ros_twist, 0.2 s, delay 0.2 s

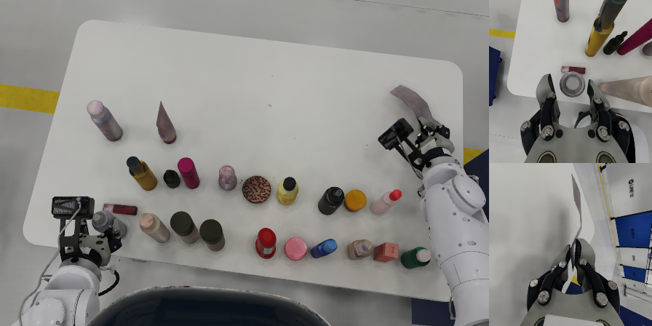R 643 -405 60, 87 -1 -49, 42 -48 77, 8. L 361 285 121, 73 5 -68, 6 -100 0, 56. Camera 207 -14 1067, 30 2 -95, 6 -100 0

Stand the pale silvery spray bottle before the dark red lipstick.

right_twist: {linear: {x: 0.000, y: -0.002, z: -0.018}, angular: {x: 0.00, y: 0.00, z: 0.00}}
right_gripper: {position: 0.000}
left_twist: {linear: {x: -0.056, y: -0.004, z: 0.052}, angular: {x: 0.00, y: 0.00, z: 0.00}}
left_gripper: {position: 0.057}
